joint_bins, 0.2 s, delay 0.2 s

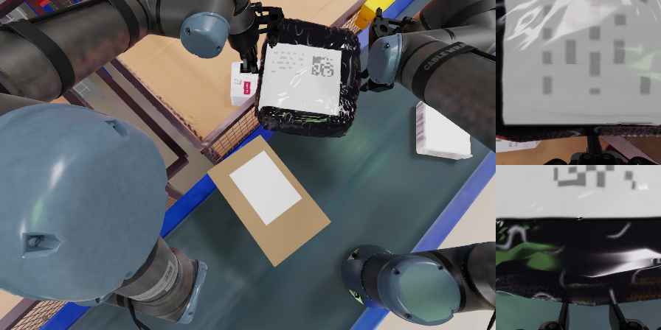R joints -80 -98 -116 -52 104 -75, 505 -285 520, 2 25 -97, 100 -8 0, 39. L joints -100 -107 -102 -59 78 84, 531 17 524, -2 -21 -98, -100 7 1, 0. Camera 75 -1 1147, 27 4 -96, 5 -100 -2

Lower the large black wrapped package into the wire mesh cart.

131 126 131 129 128 131 114 131 127 130 126 129 131 0
